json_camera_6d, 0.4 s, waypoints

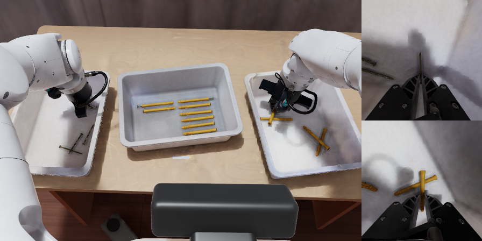R 273 -30 971, -10 47 87, -90 -42 12, 7. L -263 -41 980, 6 40 91, -19 -89 40, 3. Camera 835, 0 -51 -86
{"right": {"position": [0.273, -0.030, 0.971], "rotation": [-0.422, 0.776, -0.469, -0.901, -0.416, 0.122], "gripper": 0.007}, "left": {"position": [-0.263, -0.041, 0.980], "rotation": [-0.979, 0.200, -0.027, -0.194, -0.894, 0.405], "gripper": 0.003}}

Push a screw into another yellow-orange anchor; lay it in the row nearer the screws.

{"right": {"position": [0.272, -0.044, 0.947], "rotation": [-0.421, 0.776, -0.470, -0.902, -0.416, 0.121], "gripper": 0.000}, "left": {"position": [-0.262, -0.054, 0.956], "rotation": [-0.977, 0.209, -0.027, -0.202, -0.891, 0.406], "gripper": 0.000}}
